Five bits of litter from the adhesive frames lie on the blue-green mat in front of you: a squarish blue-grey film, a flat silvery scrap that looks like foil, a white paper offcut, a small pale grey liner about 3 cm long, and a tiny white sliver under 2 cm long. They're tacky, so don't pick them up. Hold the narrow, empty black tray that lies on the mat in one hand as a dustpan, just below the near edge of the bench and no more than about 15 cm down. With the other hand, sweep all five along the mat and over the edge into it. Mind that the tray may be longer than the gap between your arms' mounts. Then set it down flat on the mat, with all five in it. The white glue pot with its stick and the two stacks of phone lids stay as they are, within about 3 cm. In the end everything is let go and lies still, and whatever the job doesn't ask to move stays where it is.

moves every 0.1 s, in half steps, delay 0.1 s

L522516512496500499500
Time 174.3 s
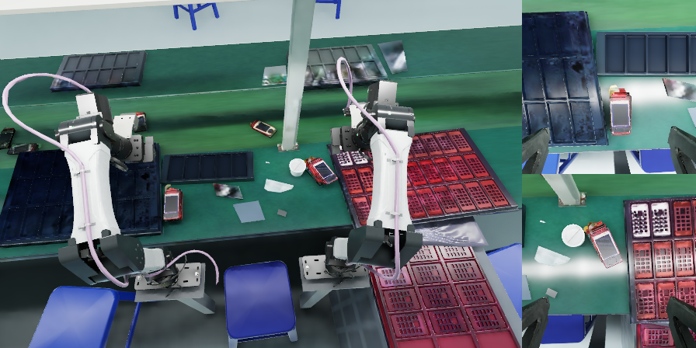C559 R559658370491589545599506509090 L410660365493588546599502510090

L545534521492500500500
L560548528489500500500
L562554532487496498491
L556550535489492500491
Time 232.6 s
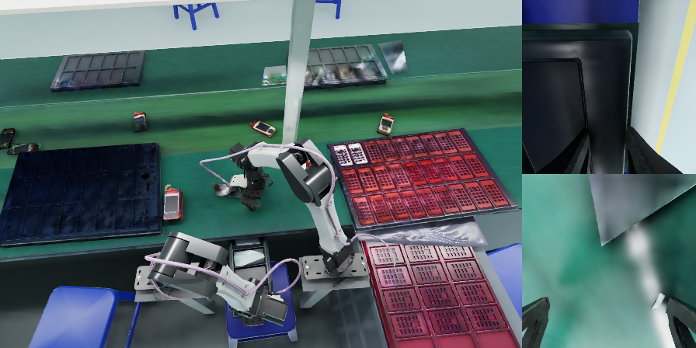C559 R494731362499599483526517595090 L492753276502600504514504401026

R494504439493498504500
R493502429489498503500
R493500424486498503500
R491500422483500503500
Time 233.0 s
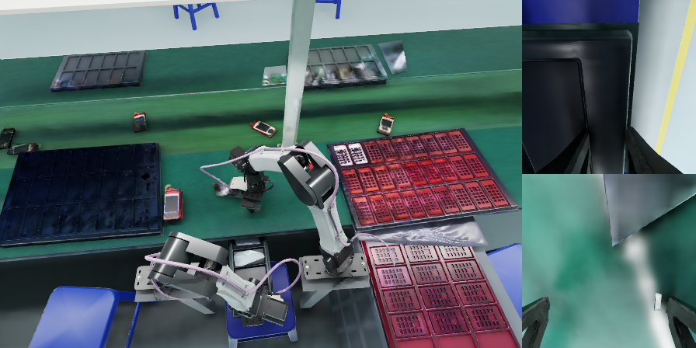C559 R493731360498599487525513596090 L492753276502600504514504401026

R494500431483500503500
R494500431483500503500
R494500431483500503500
R494500428483498503500
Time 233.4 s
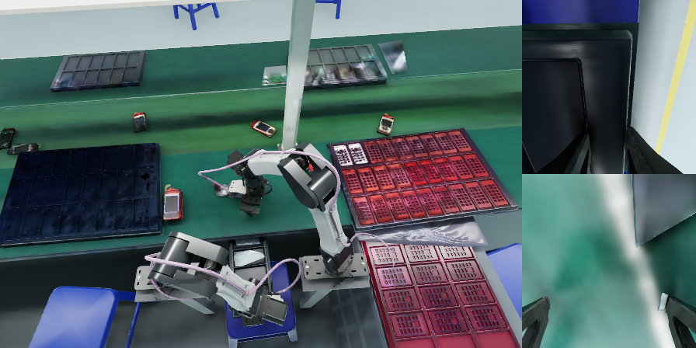C559 R493731357498599487526513596090 L492753276502600504514504401026

R496500429482498501500
R496500429482498501500
R497500431483500503500
R498500432483498503500
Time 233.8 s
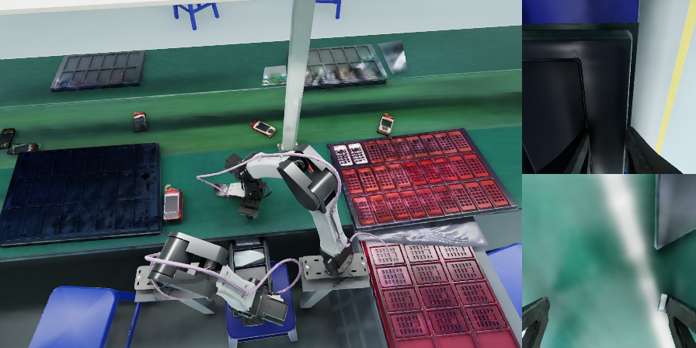C559 R492732354498599488525512596090 L492753276502600504514504401026

R500498436482498501500
R501498443482500501500
R501498446482500501500
R501498446482498501500
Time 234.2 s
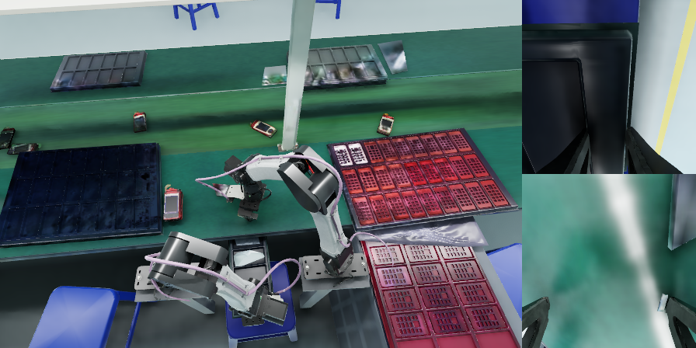C559 R491732352497599488526512596090 L492753276502600504514504401026

R501500446482498501500
R501498446482498501500
R502498448482498501500
R502498448482498501500
R503500463482496501500 L493502498
R502498479482492501500 L487502498
R502498465482494501500 L489500497
R501500449483494503500 L499498496
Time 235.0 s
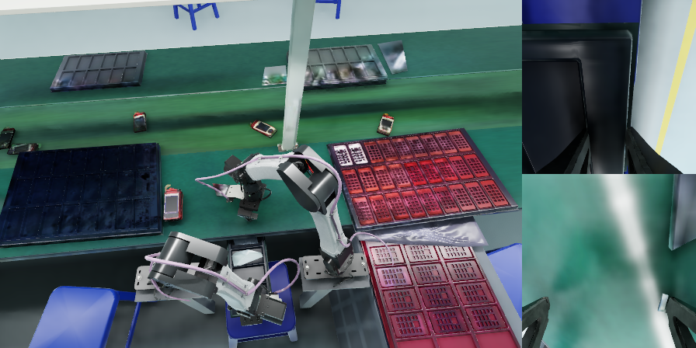C559 R491731352498599486525514596090 L490753276500600505514505401026

R500500439486496503500 L510494493
R500502431486496503500 L511494492
R498500424484496501500 L511494492
R497500419484498501500 L510494493
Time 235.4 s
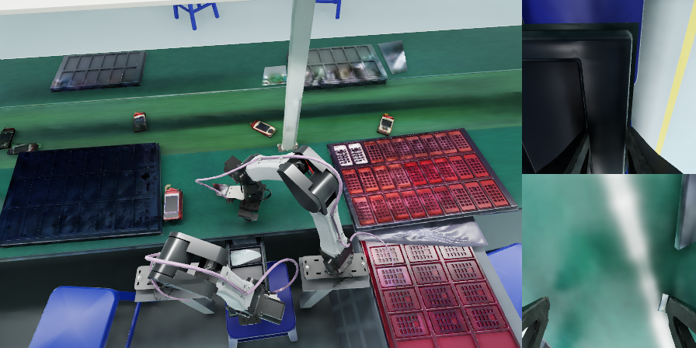C559 R491731351498599487524513596090 L489754277500600505514505401026

R496500418483500503500 L510494493
R496500418483500503500 L510496493
R497498419482500501500 L507498496
R497498419482500501500
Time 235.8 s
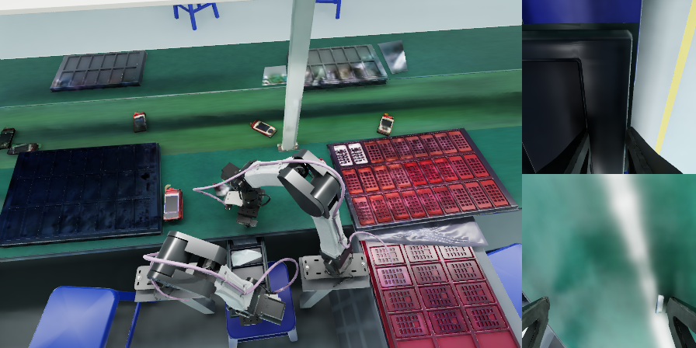C559 R490732346498599488523512597090 L491753276501600504515504401026

R497498419480500503500
R497498419480500503500
R497500419482500501500
R497500419482500501500
